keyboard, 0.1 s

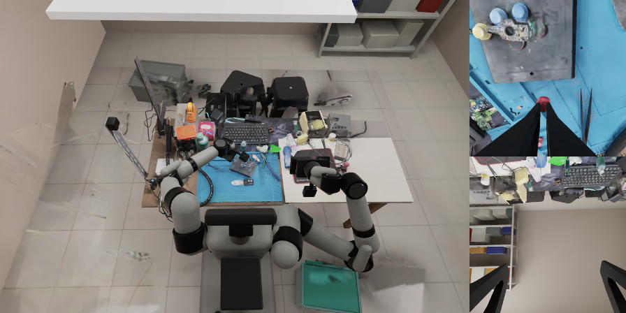R 262 806 463, 0 62 78, -100 1 0, 89. L -30 1176 675, 0 100 -1, -46 -1 -89, 6. Camera 1228, 0 86 51, 100 0 0

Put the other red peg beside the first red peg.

L> a20 w8 e4 x3
